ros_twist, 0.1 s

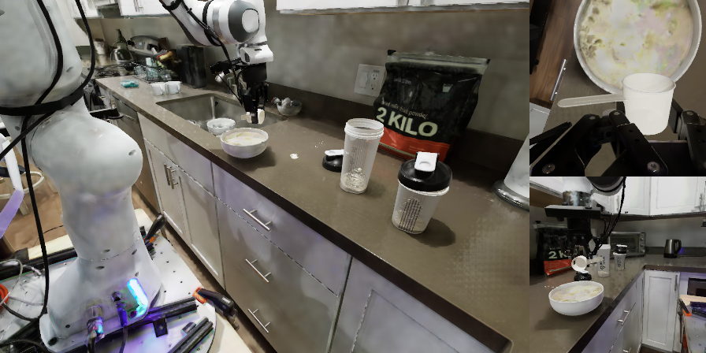R 499 154 142, 7 -4 -100, 90 42 5, 45. Camera -23 -491 408, 56 66 -50, 76 -65 0

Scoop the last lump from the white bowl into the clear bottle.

twist: {linear: {x: -0.036, y: 0.033, z: -0.054}, angular: {x: 0.00, y: -0.01, z: -0.13}}
gripper: {position: 0.005}
